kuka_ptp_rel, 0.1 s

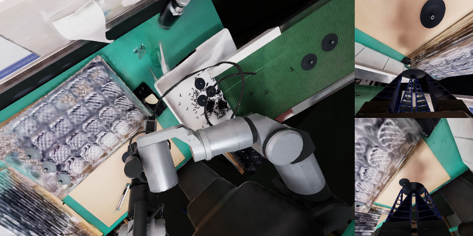R joints -100 -20 86 -69 -110 75 22, 316 73 158, -19 6 -98, -70 -71 9, 10. L joints -6 13 -7 -138 34 100 -76, 309 78 146, 32 -43 -85, 70 71 -10, 63. Camera 540 26 753, -32 -21 -93, -54 -76 36

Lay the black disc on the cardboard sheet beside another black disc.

R: GRIP(0.0)
L: GRIP(22.0)
